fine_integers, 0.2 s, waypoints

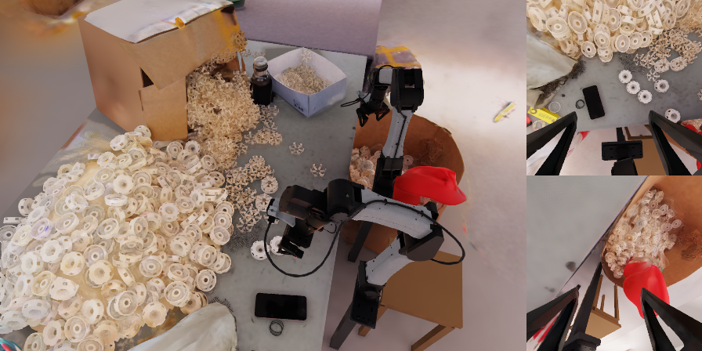R 107 -539 41, 0 0 -100, -74 -67 0, 84. L 274 269 297, 44 -3 -90, -3 -100 2, 98. Camera 187 743 1162, 19 -59 -79, -95 -31 0
10709,-53853,4101,-28731,12665,13,8429,27387,26948,29734,30358,-337,7131,9820

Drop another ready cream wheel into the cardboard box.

15797,-46917,7101,-30699,6549,181,8444,27384,26946,29736,30357,-338,7131,9820
